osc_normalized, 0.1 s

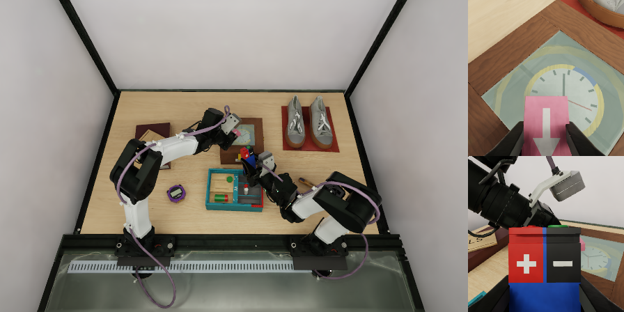R 274 -62 164, 82 57 -2, 57 -82 -10, 42. L 412 -3 114, 51 -55 -66, -73 -69 1, 30. Camera -179 -1 961, 50 -1 -86, 0 -100 1

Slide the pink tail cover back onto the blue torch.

[0.000, 0.000, 0.000, 0.000, 0.000, 0.000, 1.00, -0.067, 0.009, 0.116, -0.017, 0.038, -0.016, 1.00]
